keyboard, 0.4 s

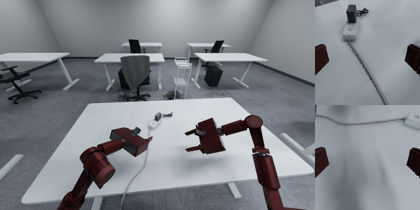R 171 503 343, -76 64 13, 17 0 99, 92. L -73 495 378, 45 56 69, 84 0 -54, 92. Base. Camera 639, 1 60 80, 100 -1 0

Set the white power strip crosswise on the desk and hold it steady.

B 19 2 0.0
